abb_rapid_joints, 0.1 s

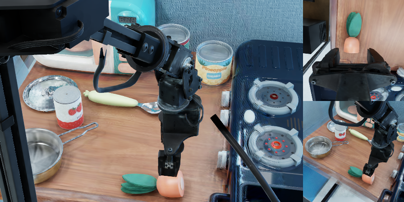R joints -20 3 37 2 46 59, 244 -81 82, 0 0 -100, 98 17 0, 51. Camera -208 -164 590, 72 17 -67, 23 -97 0
MoveAbsJ [-19.7,3.4,37.1,2.1,46.3,58.7], vmax, fine, tool0;
g_MoveTo 50.7;

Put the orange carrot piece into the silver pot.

MoveAbsJ [-19.8,4.8,38.0,2.1,44.1,59.4], vmax, fine, tool0;
g_MoveTo 52.0;
